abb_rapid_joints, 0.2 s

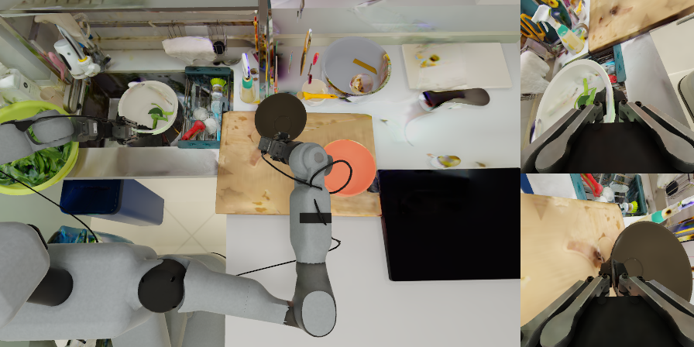R joints -127 14 103 102 17 -8 -66, 440 -472 142, 54 24 -80, 83 -29 47, 7. L joints 140 47 -100 -108 -53 21 23, 490 -51 122, 28 -64 -71, -92 4 -40, 10. Camera 39 -426 1109, 28 -1 -96, -2 -100 0
T_ROB_R: MoveAbsJ [-126.7,13.7,103.4,101.6,17.3,-8.3,-65.8], vmax, fine, tool0;
T_ROB_R: g_MoveTo 6.8;
T_ROB_L: MoveAbsJ [139.8,46.7,-100.1,-107.8,-53.4,20.9,23.2], vmax, fine, tool0;
T_ROB_L: g_MoveTo 10.1;

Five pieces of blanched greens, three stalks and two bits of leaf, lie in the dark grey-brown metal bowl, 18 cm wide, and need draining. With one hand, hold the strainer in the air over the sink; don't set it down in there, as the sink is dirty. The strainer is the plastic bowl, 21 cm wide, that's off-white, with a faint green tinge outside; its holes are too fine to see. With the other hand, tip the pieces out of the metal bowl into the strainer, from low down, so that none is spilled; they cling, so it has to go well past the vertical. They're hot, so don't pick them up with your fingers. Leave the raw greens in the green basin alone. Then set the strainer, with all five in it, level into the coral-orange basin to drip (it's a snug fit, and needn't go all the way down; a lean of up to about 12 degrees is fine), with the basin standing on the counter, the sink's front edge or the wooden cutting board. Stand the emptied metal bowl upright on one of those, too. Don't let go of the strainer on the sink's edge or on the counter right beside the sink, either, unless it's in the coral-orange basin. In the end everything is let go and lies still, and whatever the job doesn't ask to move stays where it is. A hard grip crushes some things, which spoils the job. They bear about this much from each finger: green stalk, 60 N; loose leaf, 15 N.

T_ROB_R: MoveAbsJ [-126.8,12.4,101.4,94.4,23.0,-9.6,-66.4], vmax, fine, tool0;
T_ROB_R: g_MoveTo 0.0;
T_ROB_L: g_MoveTo 0.0;
